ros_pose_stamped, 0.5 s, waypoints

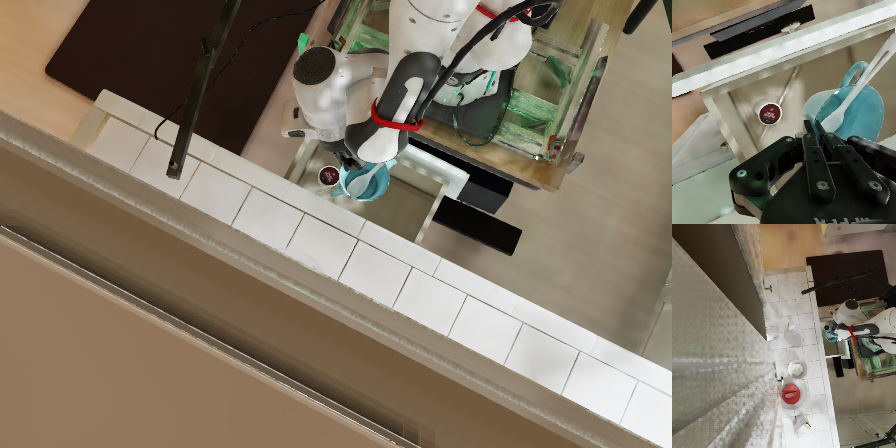R 266 -122 -29, 9 21 -97, 38 90 23, 7. Camera 707 41 1516, -20 -9 -98, -39 92 0
pose: {position: {x: 0.2659, y: -0.1223, z: -0.0291}, orientation: {x: 0.198, y: 0.973, z: 0.114, w: 0.022}}
gripper: {position: 0.0065}

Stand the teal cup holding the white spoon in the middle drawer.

pose: {position: {x: 0.2751, y: -0.1035, z: -0.1030}, orientation: {x: 0.204, y: 0.973, z: 0.110, w: 0.024}}
gripper: {position: 0.0000}
